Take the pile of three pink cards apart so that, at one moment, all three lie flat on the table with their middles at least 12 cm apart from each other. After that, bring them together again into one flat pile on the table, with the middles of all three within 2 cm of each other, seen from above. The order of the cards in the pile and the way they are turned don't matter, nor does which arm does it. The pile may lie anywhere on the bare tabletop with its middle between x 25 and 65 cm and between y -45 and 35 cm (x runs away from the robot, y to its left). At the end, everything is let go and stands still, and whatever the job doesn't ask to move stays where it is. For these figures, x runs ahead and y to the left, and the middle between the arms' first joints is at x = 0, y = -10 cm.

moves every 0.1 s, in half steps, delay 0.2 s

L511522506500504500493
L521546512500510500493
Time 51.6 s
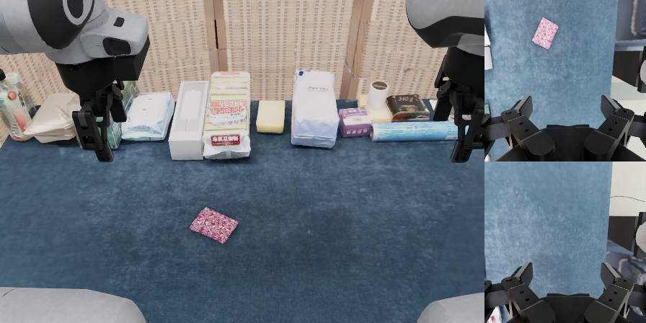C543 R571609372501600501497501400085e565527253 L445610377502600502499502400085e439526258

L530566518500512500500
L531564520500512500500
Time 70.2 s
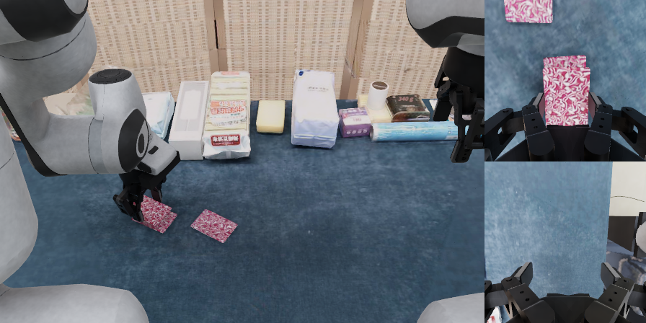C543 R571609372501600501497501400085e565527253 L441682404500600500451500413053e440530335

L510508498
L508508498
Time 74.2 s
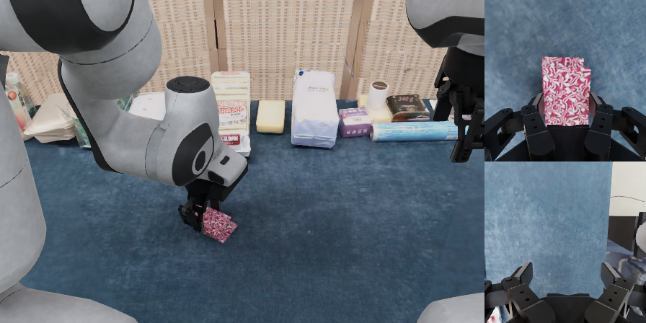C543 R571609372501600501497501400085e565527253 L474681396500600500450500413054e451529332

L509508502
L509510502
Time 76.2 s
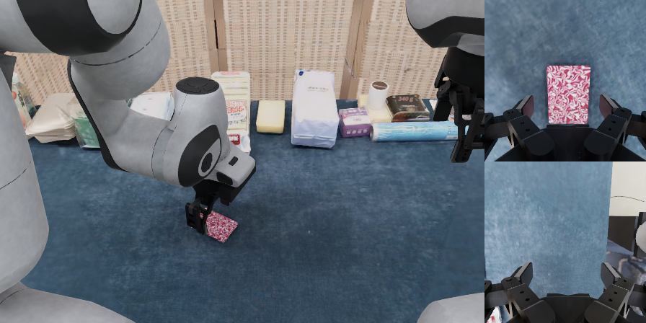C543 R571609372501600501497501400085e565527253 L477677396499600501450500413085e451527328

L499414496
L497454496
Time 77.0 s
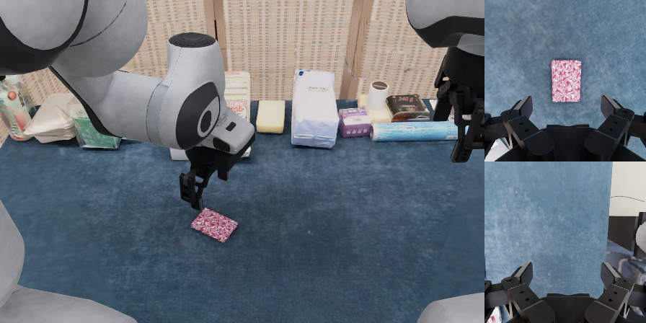C543 R571609372501600501497501400085e565527253 L477662396499600500450500413085e448522315

hold
hold
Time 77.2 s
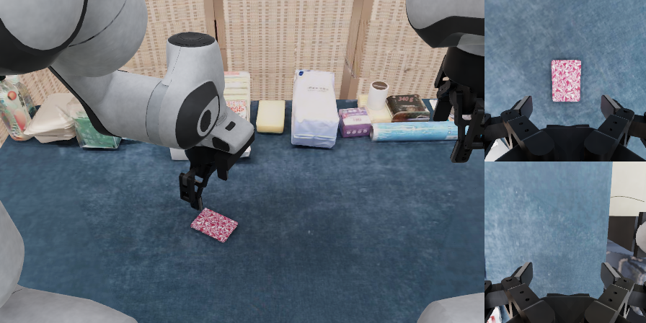C543 R571609372501600501497501400085e565527253 L477662396499600500450500413085e448522315

hold
hold
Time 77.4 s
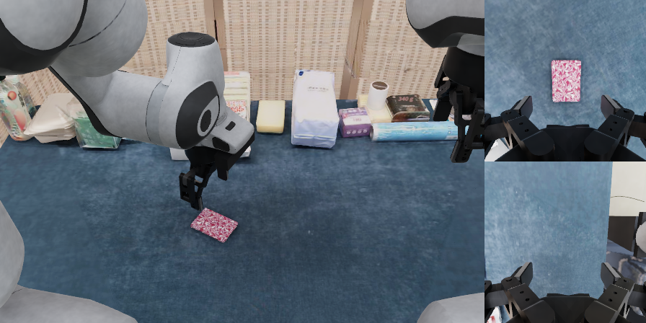C543 R571609372501600501497501400085e565527253 L477662396499600500450500413085e448522315

hold
hold
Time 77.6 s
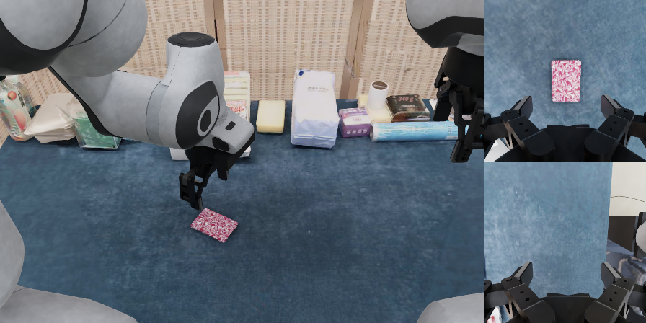C543 R571609372501600501497501400085e565527253 L477662396499600500450500413085e448522315

hold
hold
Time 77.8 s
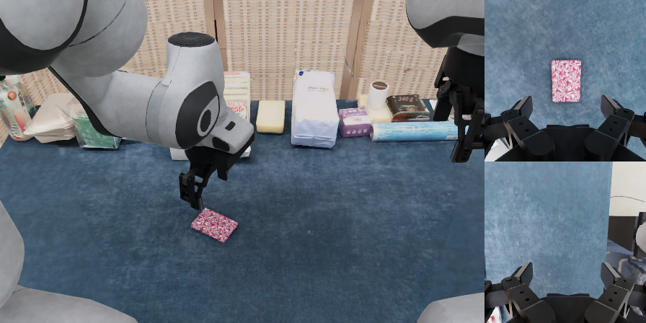C543 R571609372501600501497501400085e565527253 L477662396499600500450500413085e448522315

hold
hold
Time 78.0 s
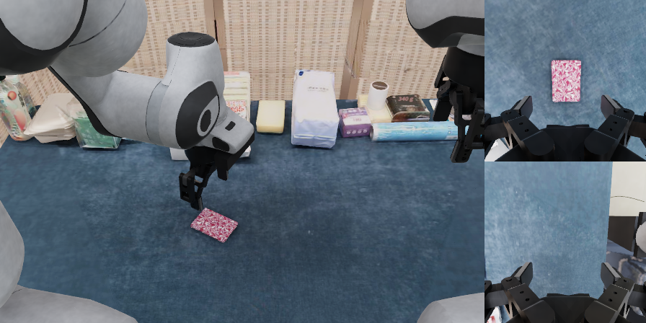C543 R571609372501600501497501400085e565527253 L477662396499600500450500413085e448522315

hold
hold
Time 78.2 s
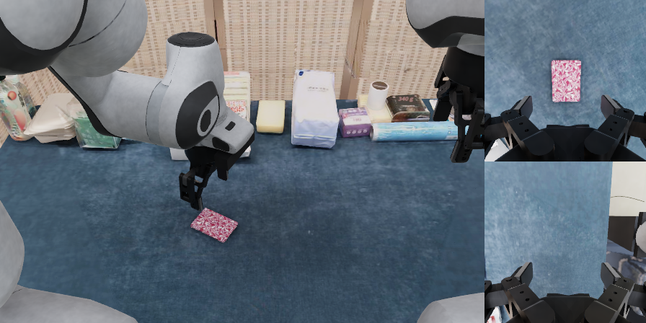C543 R571609372501600501497501400085e565527253 L477662396499600500450500413085e448522315

done
